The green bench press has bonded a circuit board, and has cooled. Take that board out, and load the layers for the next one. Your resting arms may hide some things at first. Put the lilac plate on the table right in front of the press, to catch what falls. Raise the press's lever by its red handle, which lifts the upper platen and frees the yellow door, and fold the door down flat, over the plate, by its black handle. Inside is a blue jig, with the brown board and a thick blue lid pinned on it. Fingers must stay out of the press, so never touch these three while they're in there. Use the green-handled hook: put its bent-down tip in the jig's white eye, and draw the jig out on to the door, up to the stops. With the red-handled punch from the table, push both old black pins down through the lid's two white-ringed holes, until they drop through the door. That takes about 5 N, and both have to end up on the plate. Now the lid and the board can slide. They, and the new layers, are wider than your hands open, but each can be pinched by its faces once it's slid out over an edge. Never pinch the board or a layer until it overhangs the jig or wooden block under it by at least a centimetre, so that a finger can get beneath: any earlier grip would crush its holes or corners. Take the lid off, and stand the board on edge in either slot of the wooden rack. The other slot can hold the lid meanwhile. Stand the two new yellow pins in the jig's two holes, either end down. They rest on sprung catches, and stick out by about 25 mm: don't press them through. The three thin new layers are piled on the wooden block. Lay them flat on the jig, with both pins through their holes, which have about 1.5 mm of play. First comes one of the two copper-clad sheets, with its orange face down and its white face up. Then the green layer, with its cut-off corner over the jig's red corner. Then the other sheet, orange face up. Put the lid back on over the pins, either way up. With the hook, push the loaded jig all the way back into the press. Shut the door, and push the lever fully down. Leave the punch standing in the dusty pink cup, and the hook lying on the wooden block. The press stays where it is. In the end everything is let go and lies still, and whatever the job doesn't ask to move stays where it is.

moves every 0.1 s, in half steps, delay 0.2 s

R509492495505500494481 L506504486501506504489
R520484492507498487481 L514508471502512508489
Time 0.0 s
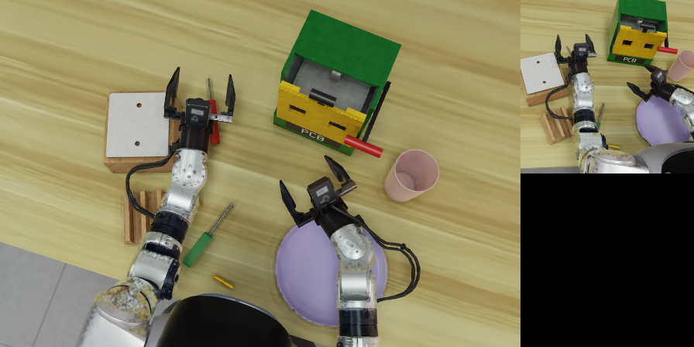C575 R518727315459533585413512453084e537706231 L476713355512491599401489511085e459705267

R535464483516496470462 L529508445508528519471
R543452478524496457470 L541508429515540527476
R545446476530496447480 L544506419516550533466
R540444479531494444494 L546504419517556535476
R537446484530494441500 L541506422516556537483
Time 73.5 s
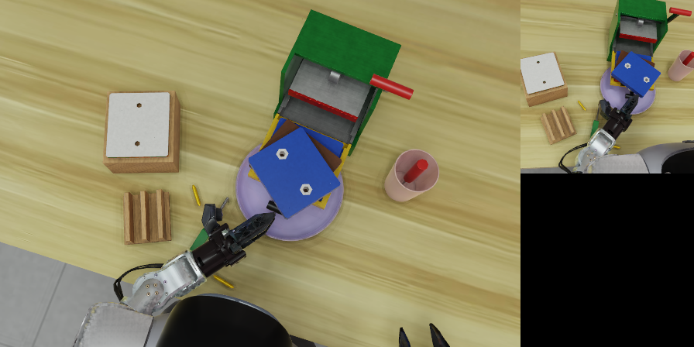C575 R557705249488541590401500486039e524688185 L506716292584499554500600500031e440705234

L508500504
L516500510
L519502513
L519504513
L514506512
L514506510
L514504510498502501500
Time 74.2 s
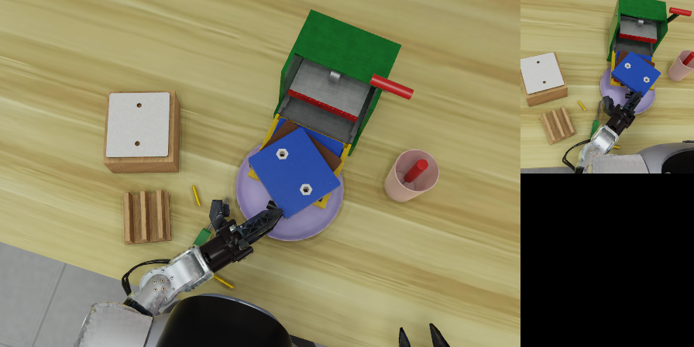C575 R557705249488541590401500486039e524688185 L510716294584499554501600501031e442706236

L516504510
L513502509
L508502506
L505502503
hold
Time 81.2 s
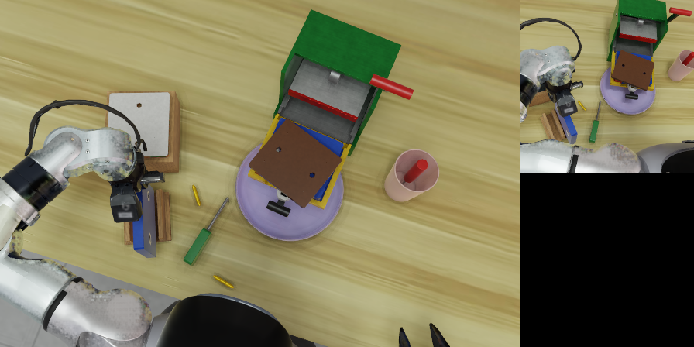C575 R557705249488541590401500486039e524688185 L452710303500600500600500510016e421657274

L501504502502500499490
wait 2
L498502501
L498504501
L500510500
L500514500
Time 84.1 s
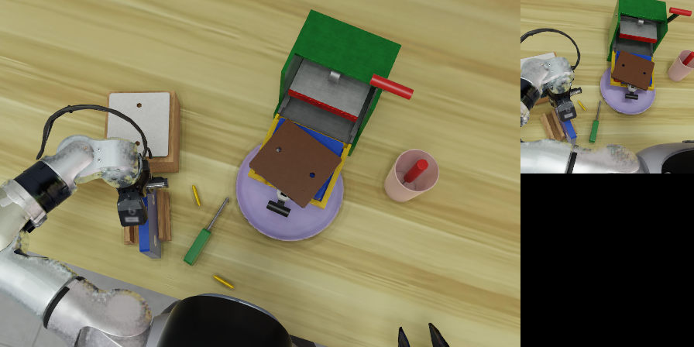C575 R556706250486543589401502484039e524689185 L452719304500600501599500510026e421660275

R427532556498460453488 L500494500
R426530565504458451493 L500488500
R425522576514462452495 L500476500
R427516581521466454500 L500466500
R430508586532472455500 L502458499
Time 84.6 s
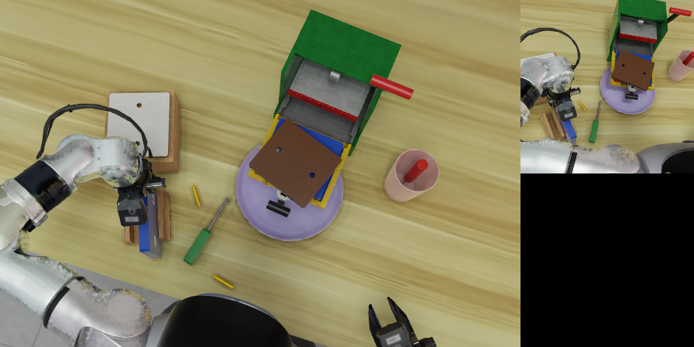C575 R544712260478549584413529461024e523692188 L452718304500600500599500510026e421660275

R434502592542472453500 L501454497
R442502585547474454500 L501468497
R447502579549474456500 L503484497
R452502567550472457500 L503496497
R456504560548470458500
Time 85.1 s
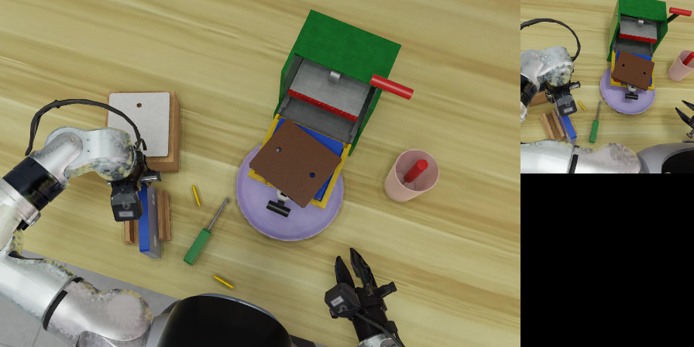C575 R533713279477533592438568460023e523700197 L451711304500600500599500511026e421657274

R460508546546466461500
R466512538544462461500
R468516527539460465500
R472518519534462468500
R477520513529464472500
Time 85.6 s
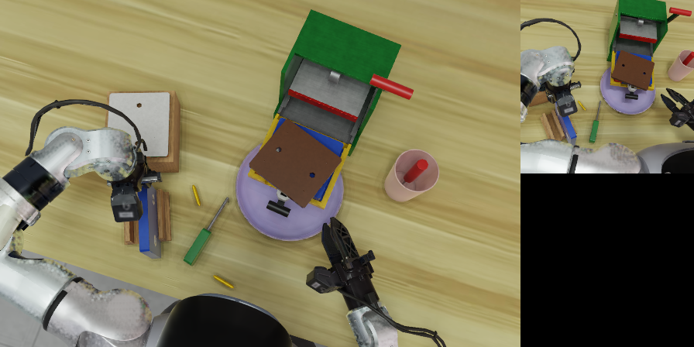C575 R527714291463509593472594480023e531705208 L452710304500600500599500510026e421657274

R478520511526464475500
R476522512522464476500 Le502488499
R476522512520466477500 Le502488499
R481516508512476486500 L497504497
R486508502505488494500 L496508495
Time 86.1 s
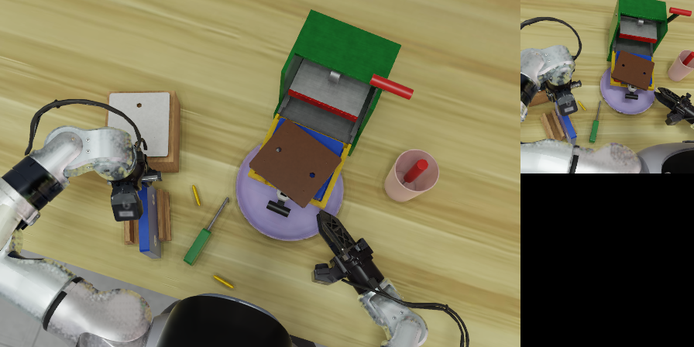C575 R524718294442499581495600497023e541705218 L452709304501600502599499510026e421656274

R492498500
R495492504
R493492504
R494492506
R495492504
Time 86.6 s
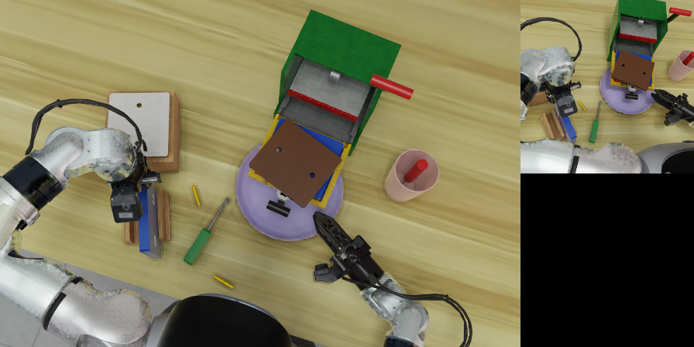C575 R523721294437500577500600499023e544704222 L452710303500600500599500510026e421656274

R497494503
R498496501
hold
R495498506 L506498500500500492500
R494498508 L513496502497500482500
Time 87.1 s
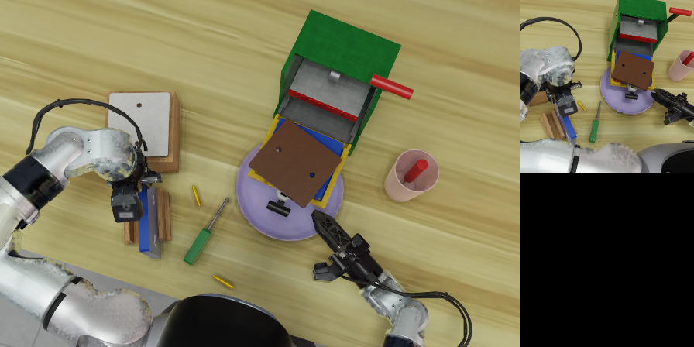C575 R522720295436500577500600500023e544704222 L452710304500600500599500510026e421655274

R488500516 L527492506489498466500
R484504522 L540490508484496448500
R479504527 L551486509482496436506
R477506528 L555482510485498431506
R485508519 L559478509489498430500
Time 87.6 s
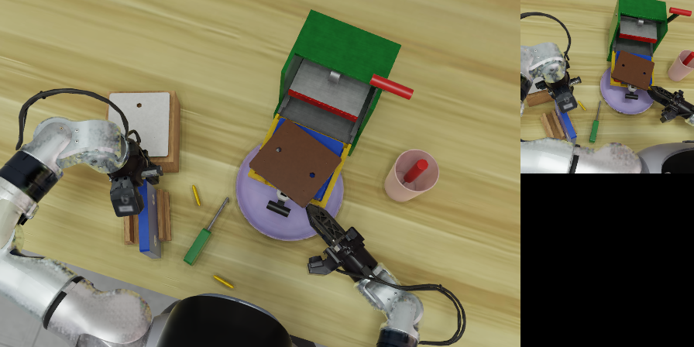C575 R519719299435498576499600502023e543705225 L458709305527596493596474513028e421658275

R496508508 L559474507493498429500
R501508502 L557470503498496432500
R501506502 L553470502501496435500
R501506502497500499477 L552466499505498436500
R500506500497500499477 L551462495508498437500
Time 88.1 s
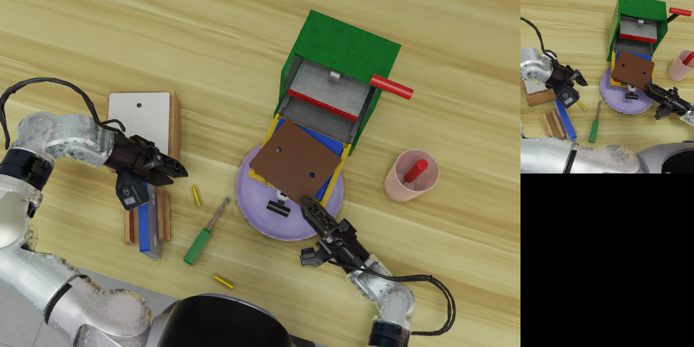C575 R517719301435498576499600501023e542705227 L470706305568573488574435517031e422664277

R500502500498500501490 L546458486513496440500
R500500500500500500491 L545452482517496438500
R500500500500500500491 L542444472523496440500
R500500500500500500491 L537438470526494442500
R500496500 L527434460529492445500
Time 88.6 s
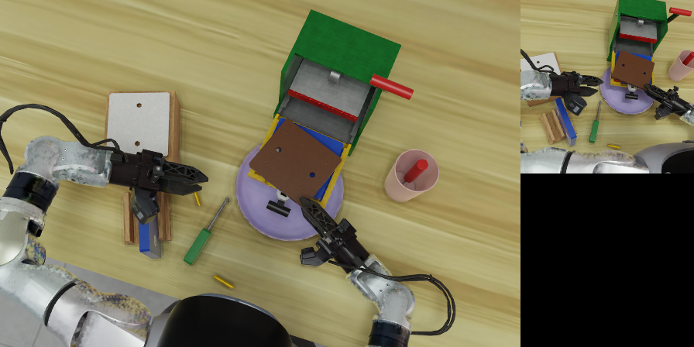C575 R517720301435499576500600501009e542705227 L481700301595530494531406516031e420675270

R500490500 L521430454530490449500
R500472500 L511448469523492468500
R502458499 L507466487516496485500
R504422478508484506491 L502484499507500496500
R503390457516466512491 L501494497
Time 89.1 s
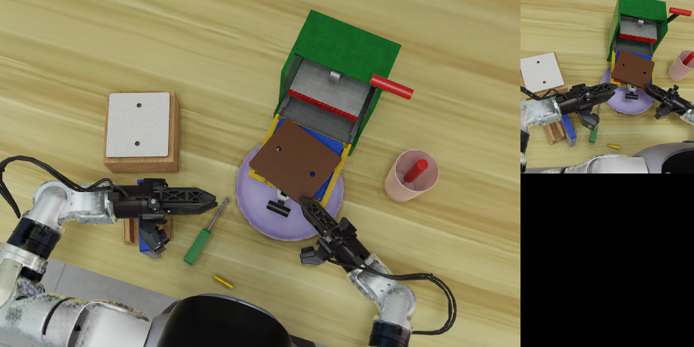C575 R517719301435502576501600499009e542705227 L485691293600501502501400502031e417682259

R499384444517452514491 L501496496
R492388442515448516491 L501498496
R490410447507454510491 L501498496
R487430452500462506491e557450508
R484440461496470499491e556446499
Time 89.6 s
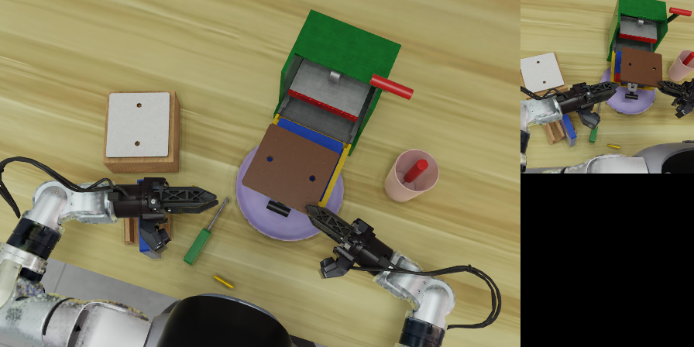C575 R517700292417495556497600505009e551699228 L485689293600500502500400500031e417682259

R479444465494474494491
R483456480497484499491
R493472490499494504491
R500482500502500506491
R503484503
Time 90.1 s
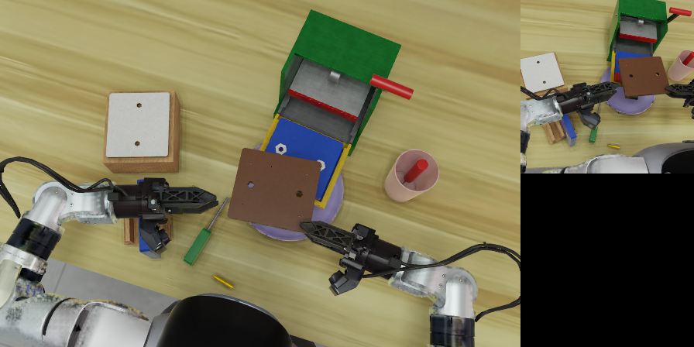C575 R514691285408502538502600499009e561689228 L485689293600500502500400501031e417682259

R505488503
R505486503
R505488503
R503490501
R500494500
